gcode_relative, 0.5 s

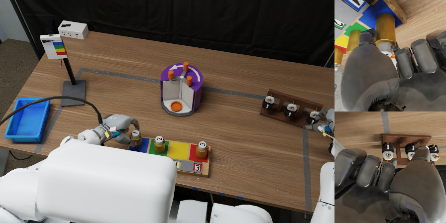R 525 -506 164, 35 36 -87, -71 70 1, 52, tips -26 -125 246, -22 -189 246, -3 -139 141, 17 -141 135, 35 -148 125. L 414 120 71, 5 -30 -95, 99 16 1, 38, tips -62 142 224, -62 192 226, -30 149 127, -9 151 124, 10 157 116. Camera -168 -104 1093, 58 10 -81, 17 -98 0

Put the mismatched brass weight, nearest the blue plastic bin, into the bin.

T1 G91 G1 X0.0 Y0.0 Z0.0 A0.0 B0.0 C0.0 S54.0
T2 G91 G1 X-0.1 Y2.4 Z20.1 A0.2 B0.1 C0.1 S0.0
